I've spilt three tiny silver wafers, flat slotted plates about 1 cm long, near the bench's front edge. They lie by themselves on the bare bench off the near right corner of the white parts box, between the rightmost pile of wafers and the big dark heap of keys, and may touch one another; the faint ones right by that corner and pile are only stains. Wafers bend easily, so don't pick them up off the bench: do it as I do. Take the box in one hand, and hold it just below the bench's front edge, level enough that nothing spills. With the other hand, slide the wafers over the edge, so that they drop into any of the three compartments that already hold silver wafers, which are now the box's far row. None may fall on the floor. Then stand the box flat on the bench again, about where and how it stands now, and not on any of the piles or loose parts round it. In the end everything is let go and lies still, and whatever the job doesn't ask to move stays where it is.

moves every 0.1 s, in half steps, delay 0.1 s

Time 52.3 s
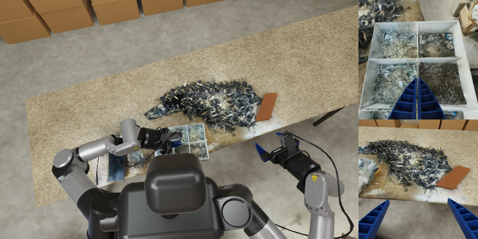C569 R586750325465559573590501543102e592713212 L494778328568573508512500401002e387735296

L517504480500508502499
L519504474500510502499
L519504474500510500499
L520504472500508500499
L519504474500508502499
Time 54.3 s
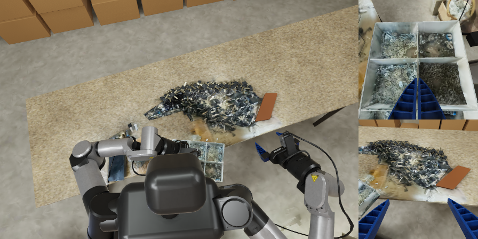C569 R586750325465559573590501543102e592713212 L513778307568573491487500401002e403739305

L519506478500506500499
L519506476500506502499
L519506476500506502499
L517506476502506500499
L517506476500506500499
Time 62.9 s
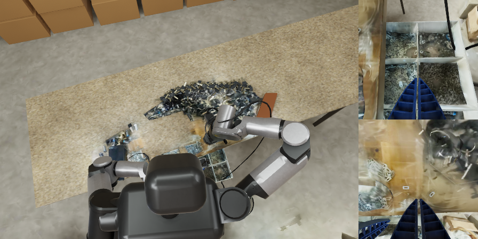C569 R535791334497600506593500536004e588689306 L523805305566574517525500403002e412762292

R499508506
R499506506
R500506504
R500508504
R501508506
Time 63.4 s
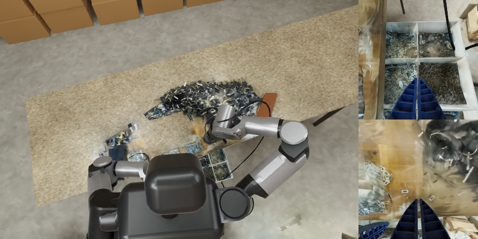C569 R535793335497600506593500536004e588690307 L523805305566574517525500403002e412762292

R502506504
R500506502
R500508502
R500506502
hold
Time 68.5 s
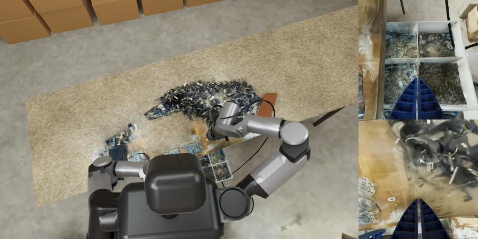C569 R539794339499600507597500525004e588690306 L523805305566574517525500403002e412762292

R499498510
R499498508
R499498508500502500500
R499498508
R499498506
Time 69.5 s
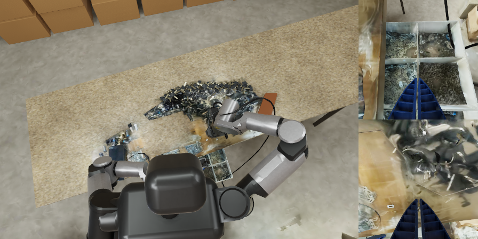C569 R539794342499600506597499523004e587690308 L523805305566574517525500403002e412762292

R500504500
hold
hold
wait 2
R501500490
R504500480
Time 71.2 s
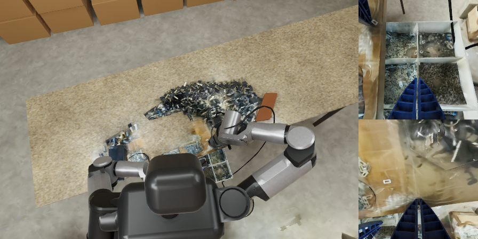C569 R542795329499600507597500523004e592689302 L523805305566574517525500403002e412762292

R502492486
R496486498
R486488512502496500500
R479494520502492500500
R475498521500490500500
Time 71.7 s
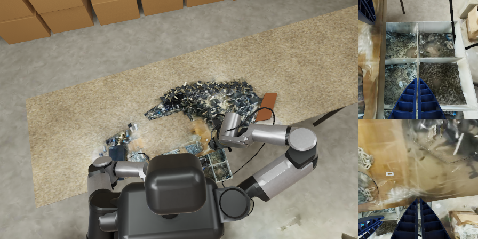C569 R541794328499600506597500525004e593689301 L523805305566574517525500403002e412762292

R475498521500490500500
R477496521502490500500
R477496521502490500500
R477496519500492500500
R480498518500492500500
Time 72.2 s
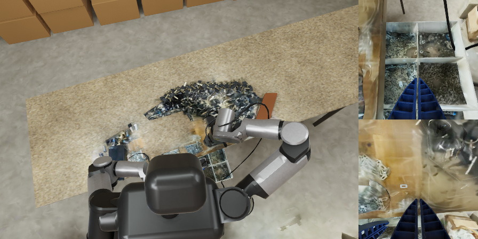C569 R535794333498600506594500534004e588689307 L523805305566574517525500403002e412762292

R482498516500492500500
R484496514500492500500
R484496514502494500500
R486496512502494500500
R486496512
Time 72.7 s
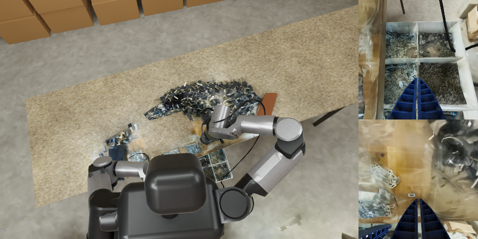C569 R531794336498600506592500540004e584690310 L523805305566574517525500403002e412762292

R488496513500496500500
R489496509
R491496509500496500500
R491498509
R491498507502496500500
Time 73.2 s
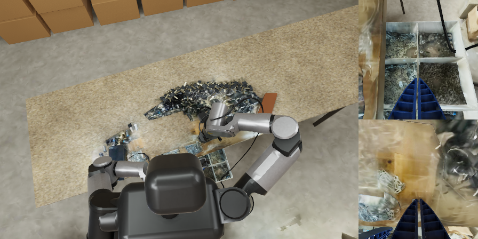C569 R529794338497600506590500543004e582690312 L523805305566574517525500403002e412762292

R491496505
R493496507
R493496507500496500500
R491496507
R491496507
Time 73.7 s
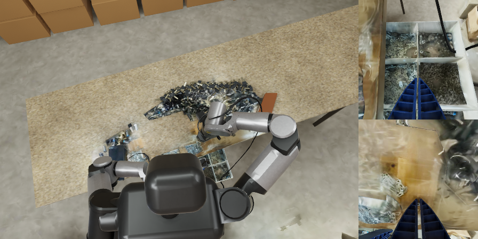C569 R527794339497600506589500545004e581691313 L523805305566574517525500403002e412762292

R493496505
R496500503
R496502503
R495502505
R498502504
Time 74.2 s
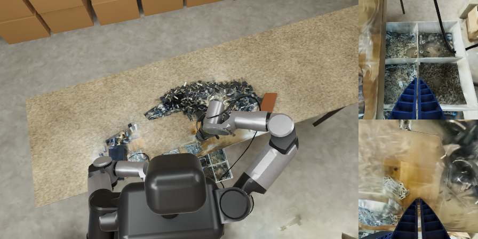C569 R526794340497600506589500546004e580691314 L523805305566574517525500403002e412762292

R498504502
R498504502
hold
hold
hold
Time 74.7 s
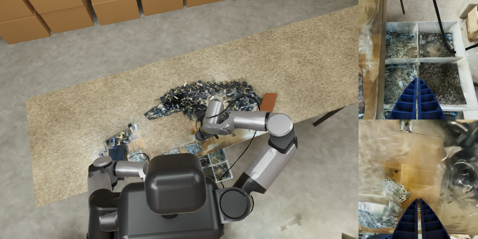C569 R526795340497600506589500546004e580691314 L523805305566574517525500403002e412762292

hold
R507500491
R510500481
R513500473
R513500473
R515500476
R513500475
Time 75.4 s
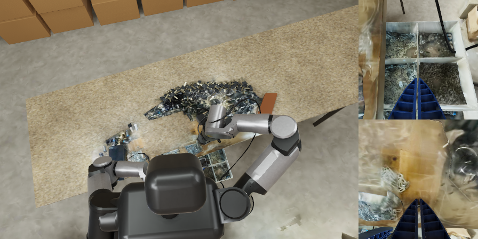C569 R528795335497600506589500546004e582691312 L523805305566574517525500403002e412762292

R513500475
R513500473
R515500474
R515500474
R513500473
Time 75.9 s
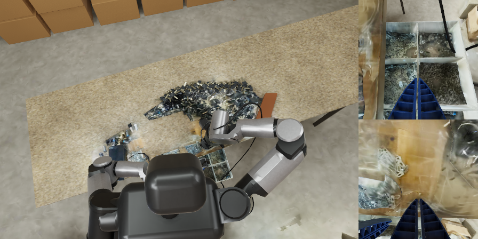C569 R531795330497600507589500546004e586690309 L523805305566574517525500403002e412762292

R511500475
R508500483
R510500485
R510500483
R510500483
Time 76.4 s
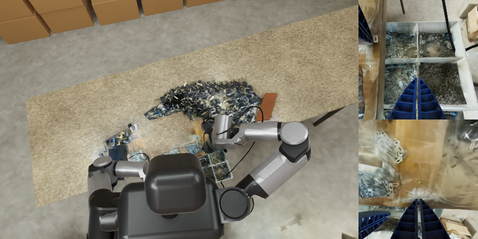C569 R534795325497600506589500546004e589689306 L523805305566574517525500403002e412762292

R505500489
R500492498
R500486502
R503478506
R509472511
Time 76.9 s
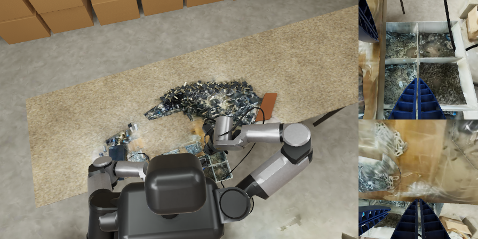C569 R535793323497600505589500546004e590688304 L523805305566574517525500403002e412762292

R510470513
R510472513
R505484507
R502492504
R500496502
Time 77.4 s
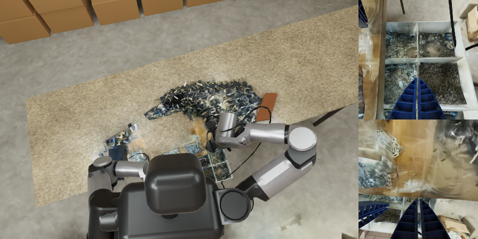C569 R536789325497600506589500546004e592686301 L523805305566574517525500403002e412762292

R500496502
hold
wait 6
R510494503502498502500 L505500489500508500499
R519488508504498502500 L511502477500518500499
R523486511506500503500 L513502473500522500499
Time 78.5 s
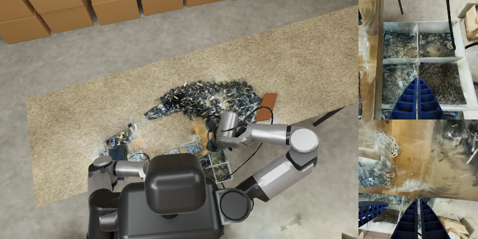C569 R538787326497600507589500547004e593686299 L524805303566573514521500402002e413761293

R521488511506500503500 L511504477500522500499
R521488511505500505500 L511504477500522500499
R521486511505500505500 L509504477500522500499
R523486511506502503500 L509502475500522500499
R521486511506502503500 L511502475500522500499
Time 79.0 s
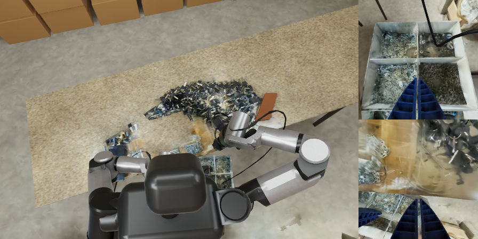C569 R545784329494599512589500546004e599685290 L527805295568573498498500400002e414757297

R521488511506500503500 L511504475500522502499
R521486511505500505500 L513502475500520502499
R521486511505500505500 L513502475500520500499
R523486513506502503500 L513502475500520500499
R521486513506502503500 L511502475500518500499
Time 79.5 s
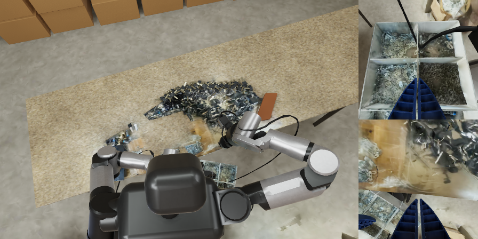C569 R550780331491598517588500547004e602685282 L530806288566573485478500402002e418754301

R523486513506500503500 L511498475500514500499
R523486513506500503500 L511498475500510500499
R523486513505502505500 L511498475500508500499
R521486513505502505500 L509490479498506502499
R523486513506502503500 L506482485
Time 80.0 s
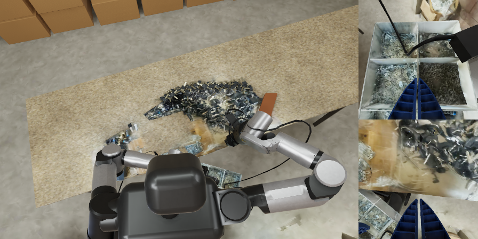C569 R555777333489597520588500547004e604685275 L533805283565573479470500405002e422753303

R523486513506500503500 L505474493
R522486515506502503500 L502468498
R522486515506502503500 L502468500
R521486513506500503500 L502468500
R523486513506502503500 L500468500
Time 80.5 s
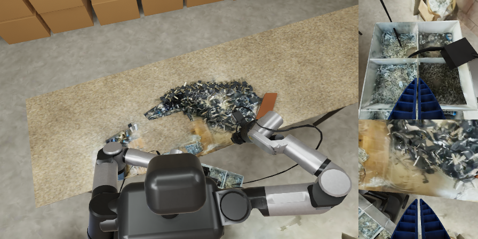C569 R561774336487596524588500547004e606685269 L534798281564574479469499405002e424751305

R523486513506502503500 L502468500
R523486513506500503500 L502468500
R523484513505500505500 L502468500
R517490510506502503500 L502476500
R511494507 L500478504
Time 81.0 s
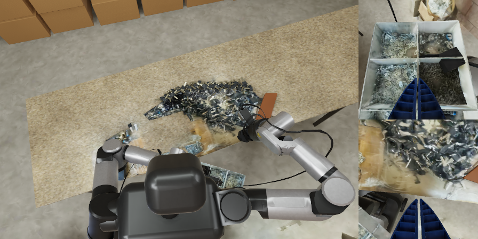C569 R567770338485595529588500547004e607686264 L534791281564573479469500405002e425747307

R505498505 L497474508e498476514
R506498503 L497470510e496472516
R506496503 L497470512
R504498502 L494474515
L491478523
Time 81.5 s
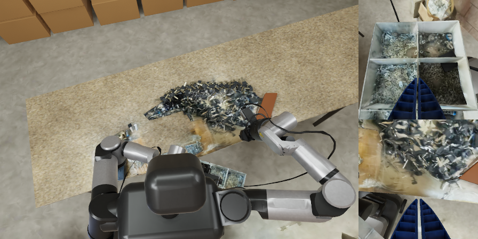C569 R568770339485594530589500546004e607686263 L533785282564573478468499405002e425743310

L491482527502496500499
L490486529
L487488527500496500499
L486488529500494500499
L486488529
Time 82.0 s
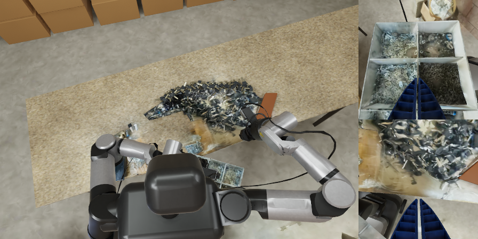C569 R568769339485594530589500546004e607686263 L530781288565574481471500404002e421740311

L483492524500494500499
L481496526500492500499
L481496526500494498499
L481496526500494498499
L479496524498494500499
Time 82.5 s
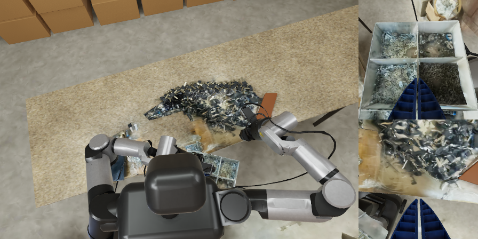C569 R568769340485594530589500546004e607686263 L525780294566573484476501403002e415738310

L479496522498494500499
L481496524500494500499
L481496524500494500499
L486496516
L486496516498494498499
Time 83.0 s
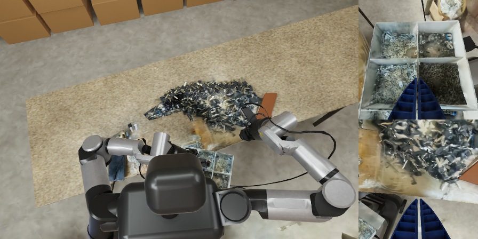C569 R568769340485594530589500546004e607686263 L521780299566574486480500402002e410737309

L483496520498494498499
L479498526500494500499
L481496526500494500499
L481496524500494500499
L481496524500492498499
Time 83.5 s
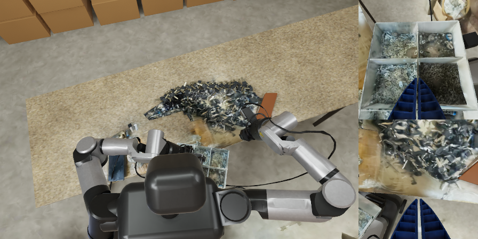C569 R568769340485594530589500546004e607686263 L516779303567574489484500401002e405736307

L479496524500492498499
L479496524500494500499
L486496518
L485498520498494500499
L481498524498492500499
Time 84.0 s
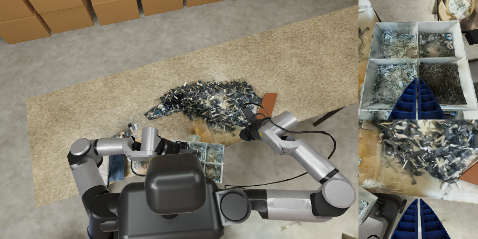C569 R568769340485594530589500546004e607686263 L512779308567574492488500401002e400735306

L479498528500492500499
L481496526500492498499
L481498526500492498499
L479498526500492500499
L479498526498492500499
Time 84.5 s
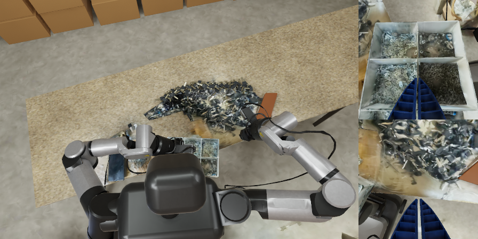C569 R568769340485594530589500546004e607686263 L506779314568573496494500400002e395734303

L479496526498492500499
L483498520500492500499
L485498520500492500499
L483498522500492498499
L479496526500492498499
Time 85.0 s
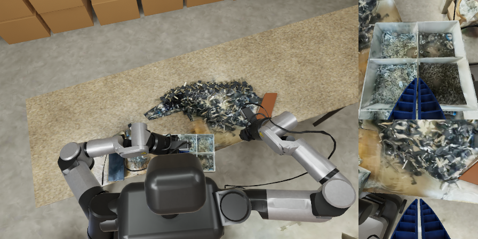C569 R568769340485594530589500546004e607686263 L502779318568574500500500400002e392733301

L477498525500492500499
L479498528500490500499
L479498528500490500499
L479498528500490500499
L479498526498490500499
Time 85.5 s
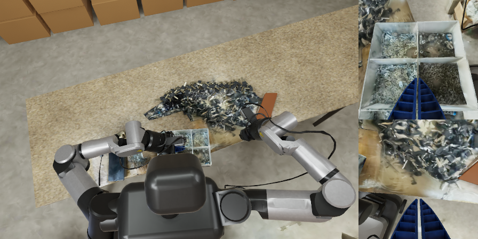C569 R568769340485594530589500546004e607686263 L497779323568574505506500400002e388732299

L486498518498492498499
L483498520500492498499
L481498524500492500499
L477496527500492500499
L477496527500492500499
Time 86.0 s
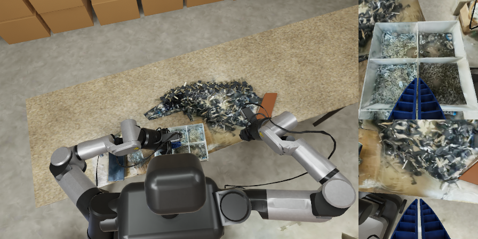C569 R568769340485594530589500546004e607686263 L493779328567573508513500401002e386731297

L477498527500490500499
L479498526500490498499
L479498526500490498499
L477498527500490500499
L483496520500494500499
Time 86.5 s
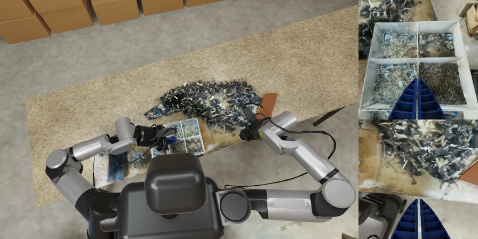C569 R568769340485594530589500546004e607686263 L487779334566573514520500402002e383730294

L483496520500494500499
L481498524500492500499
L477498527500490500499
L479498528500490498499
L479498528500490498499
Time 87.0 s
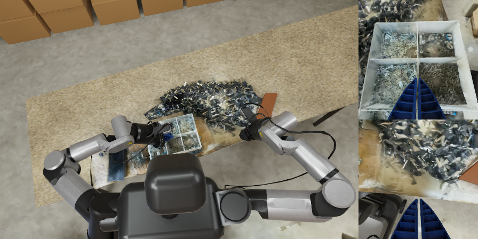C569 R568769340485594530589500546004e607686263 L483779338566574517525500403002e381729293

L477498525500490500499
L477496525500490500499
L479496524500492500499
L481498522500492498499
L486502518500494498499
